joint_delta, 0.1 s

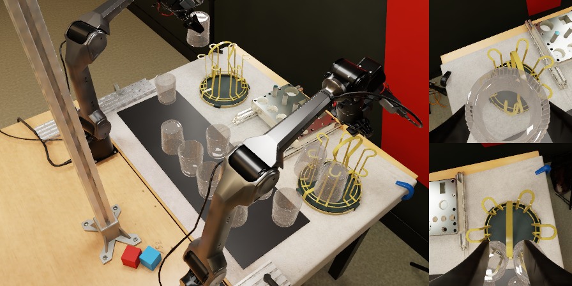R joints 2 108 -119 80 0 12, 481 -273 278, 44 3 -90, -15 -98 -10, 37. L joints 17 94 -99 67 22 31, 448 354 294, 60 -21 -77, -36 -93 -2, 71. Camera -220 -611 969, 41 54 -74, 79 -61 0

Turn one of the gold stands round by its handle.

R501507501509506499499 L499496502498500500459
